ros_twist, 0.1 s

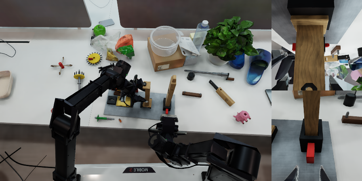R 263 -135 48, 92 -13 -37, -14 -99 1, 25. L 363 -37 105, -11 -73 -67, 99 -13 -2, 49. Camera -20 -14 863, 48 3 -88, -2 -100 -4

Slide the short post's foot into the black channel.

right_twist: {linear: {x: 0.000, y: 0.000, z: 0.000}, angular: {x: 0.00, y: 0.00, z: 0.00}}
right_gripper: {position: 0.026}
left_twist: {linear: {x: 0.000, y: 0.000, z: -0.004}, angular: {x: 0.00, y: 0.00, z: 0.00}}
left_gripper: {position: 0.050}
